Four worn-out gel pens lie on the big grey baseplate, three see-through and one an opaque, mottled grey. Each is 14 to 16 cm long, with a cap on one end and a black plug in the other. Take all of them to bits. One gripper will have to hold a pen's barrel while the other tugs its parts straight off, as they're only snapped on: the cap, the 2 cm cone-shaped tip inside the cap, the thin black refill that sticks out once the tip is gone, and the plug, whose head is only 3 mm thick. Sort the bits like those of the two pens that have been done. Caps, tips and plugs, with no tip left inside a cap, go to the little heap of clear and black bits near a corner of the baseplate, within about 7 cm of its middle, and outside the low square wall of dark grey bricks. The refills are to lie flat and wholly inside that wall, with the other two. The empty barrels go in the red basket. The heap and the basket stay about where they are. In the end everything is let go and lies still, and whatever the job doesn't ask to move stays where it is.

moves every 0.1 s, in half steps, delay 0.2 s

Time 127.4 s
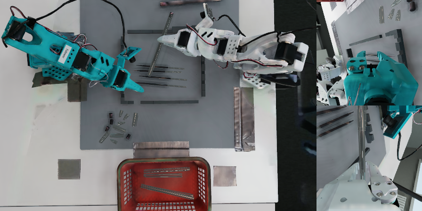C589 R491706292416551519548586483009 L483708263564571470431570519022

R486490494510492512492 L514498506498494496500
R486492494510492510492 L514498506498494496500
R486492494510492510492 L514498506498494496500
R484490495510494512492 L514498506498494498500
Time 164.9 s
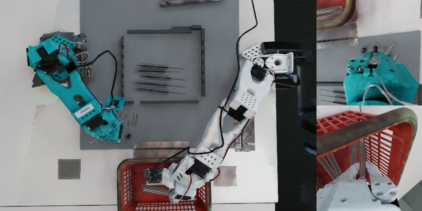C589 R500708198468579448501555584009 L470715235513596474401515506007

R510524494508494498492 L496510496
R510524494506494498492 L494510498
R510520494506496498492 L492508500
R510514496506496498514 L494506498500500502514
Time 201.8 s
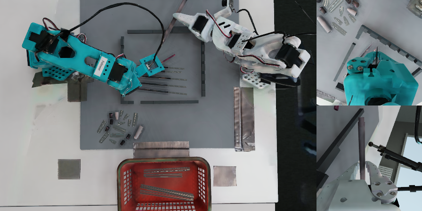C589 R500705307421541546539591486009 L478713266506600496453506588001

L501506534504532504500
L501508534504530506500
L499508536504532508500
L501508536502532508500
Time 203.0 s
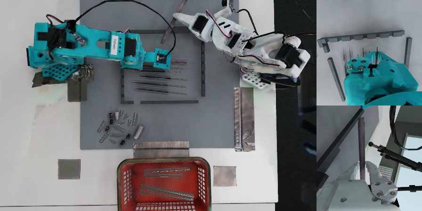C589 R500705307421541546539591486009 L479717279499600500507500600001

L500512504
L500508504500498502514
L500504504500498500512
L500502504500498500508
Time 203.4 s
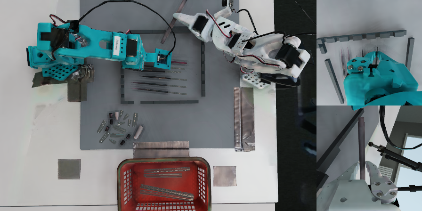C589 R500705307421541546539591486009 L479719279499600500507500600003

L500502504
L502502504
L500502504
hold
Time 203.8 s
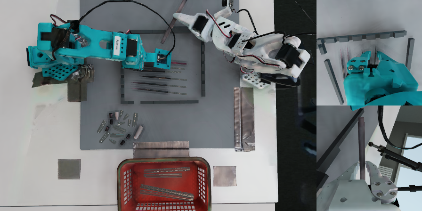C589 R500705307421541546539591486009 L479719279499600500506500600012

hold
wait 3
L502486500500500498500
L502474500500500494500
L500466500500502492500
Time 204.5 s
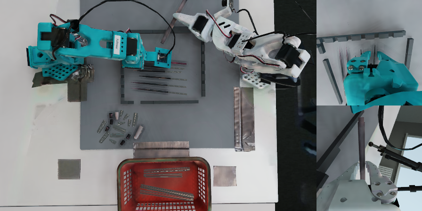C589 R500705307421541546539591486009 L478719280498600500506500600012

L502460500500500490500
L504474500498454494500
L506488500498410496500
L500494500496398500500
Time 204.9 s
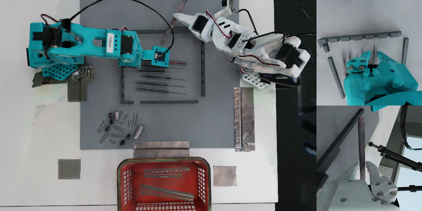C589 R500705307421541546539591486009 L478714280502600500493500600012

L500496500496398500500
R489500472500484502492 L498498498496398502500
R478500443500468502493 L498496498496402502500
R470498429500460502492 L496492506496434490500
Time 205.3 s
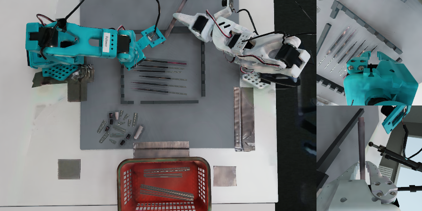C589 R500705306420541545539591486009 L478713281502600498424503564012

R468496429500460502493 L492490512499468478500
R468496427500460502492 L493488516499474472500
R468496427500460504492 L493488520499472474500
R466494427500460504492 L495486520499470472500
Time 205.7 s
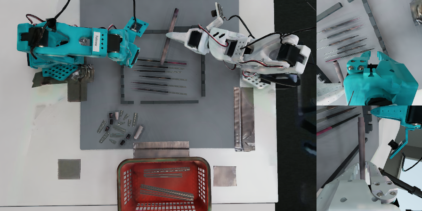C589 R496707292413544521544590496009 L476712283512599498407512535012

R462488427502462506492 L495488520499470472500
R470484453500476508493 L498492512499482482500
R472486453500478508493 L496490512499482484506
R466486439500472508493 L495488518499474476506
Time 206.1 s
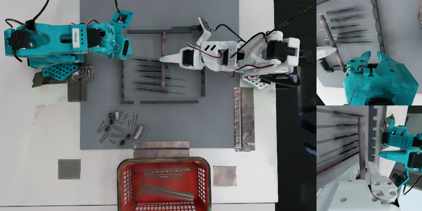C589 R492708279411546501546589506009 L475711286527596501405527519012

R472484453500478508493 L493488522499470472506
R485484481500492508493 L493490520499472474500
R488486492500496508492 L497488520499472474500
R488486492500496508493 L497490520499472474500
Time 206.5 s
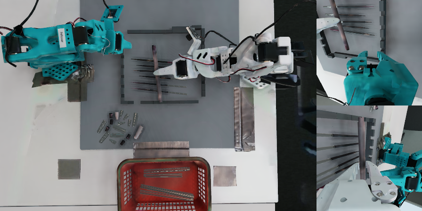C589 R489708273411546491545589511009 L474709290544590507410544501019

R488486492500496508493 L501490522499474472500
R488484492500496508493 L505490524499474472500
R492492496 L519492523501480474500
R494492498 L533494521503488476500
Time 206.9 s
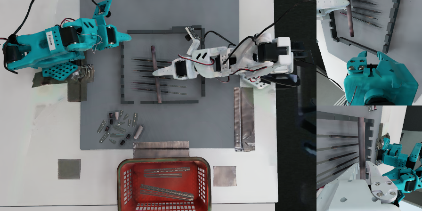C589 R488707272411544491543589511009 L474708294556581515420558485019

R498496498 L534496515503494482500
L526504507500498492500
L520504505
L516504499498502498500
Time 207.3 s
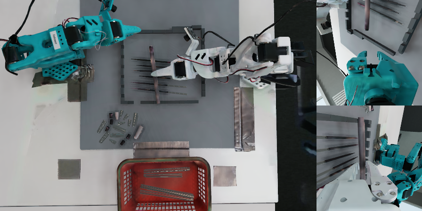C589 R488707272410543490542590511009 L481706298568570521431571484019

L514502494498504496500
L514500492498504496500
L514500490498506496500
L516500489500508496500
